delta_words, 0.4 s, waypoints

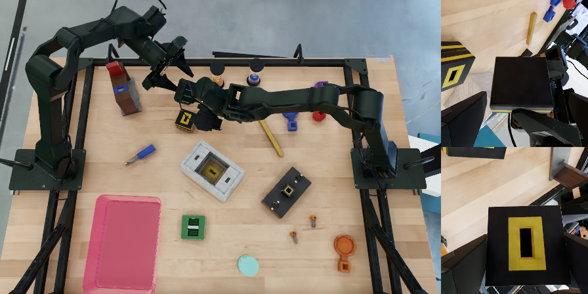R -83 817 434, -58 59 57, -75 -66 -7, 54. L -112 800 458, 74 41 -54, 62 -73 30, 66. Camera 932, -1 95 31, 100 1 0

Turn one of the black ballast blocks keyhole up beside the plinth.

R left 1 up 4 tipaway 0 close 41 L left 6 up 3 away 4 tipaway 0 close 1
